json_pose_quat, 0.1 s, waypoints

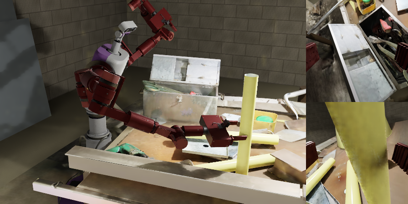R 780 -440 257, 93 36 -9, 32 -90 -30, 91. L 403 403 539, 66 0 -75, -47 -78 -41, 92. Base. Head -12 49. Camera 586 -1887 904, -12 93 -34, 99 13 0
{"right": {"position": [0.780, -0.440, 0.257], "rotation": [0.224, -0.738, -0.024, -0.636], "gripper": 0.091}, "left": {"position": [0.403, 0.403, 0.539], "rotation": [0.115, -0.884, 0.310, -0.331], "gripper": 0.092}, "base": [0.000, 0.000, 0.000], "head": [-0.216, 0.850]}

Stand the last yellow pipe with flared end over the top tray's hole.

{"right": {"position": [0.737, -0.419, 0.254], "rotation": [0.294, -0.785, 0.063, -0.541], "gripper": 0.092}, "left": {"rotation": [0.116, -0.884, 0.310, -0.331]}, "base": [0.000, 0.000, -0.001], "head": [-0.214, 0.846]}
